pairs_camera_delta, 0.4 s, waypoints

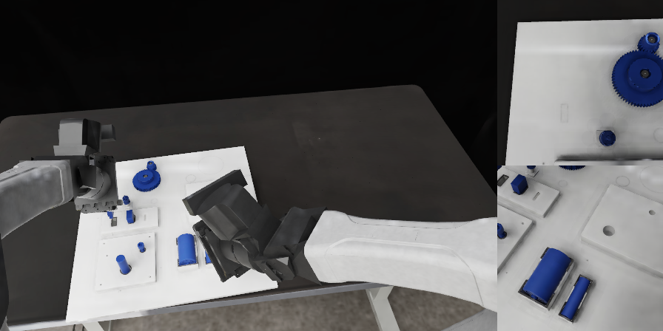R -35 159 685, -41 6 91, 80 -46 39, 34. L -281 87 799, -11 12 99, 99 -11 12, 7. Camera 707, -1 -68 -73

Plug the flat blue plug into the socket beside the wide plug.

R: position x=-2 y=-28 z=-6 rotation rx=+4.4 ry=-1.5 rz=+6.8 grip=-1 | L: position x=-2 y=+6 z=+10 rotation rx=-0.1 ry=-0.3 rz=-0.4 grip=-7
